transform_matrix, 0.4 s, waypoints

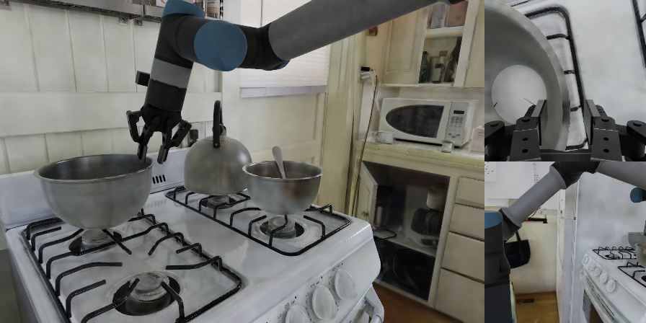R 870 -102 177, 28 9 -95, -46 -86 -22, 32. Camera 392 366 315, 47 -85 -23, -88 -48 0
matrix: 0.839 -0.465 0.283 0.870 -0.506 -0.858 0.090 -0.102 0.201 -0.219 -0.955 0.177; gripper: 0.032

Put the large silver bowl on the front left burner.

matrix: 0.839 -0.465 0.283 0.875 -0.505 -0.859 0.088 -0.100 0.203 -0.217 -0.955 0.161
